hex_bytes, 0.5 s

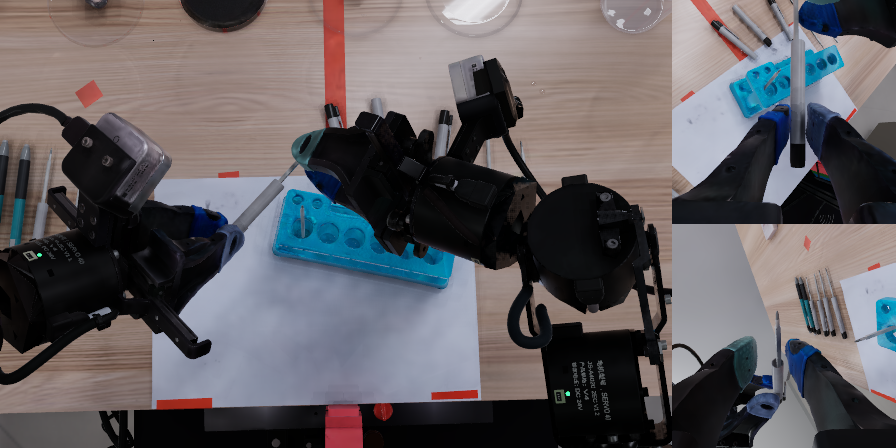R -17 515 114, -81 46 36, 36 88 -31, 19. L -72 515 63, 70 64 32, 67 -42 -61, 9. Camera 698, 0 99 13, 100 0 0

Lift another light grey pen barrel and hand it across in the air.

9788ED70B5AD7E4639BF070F6FF7F3A1684674EFFF
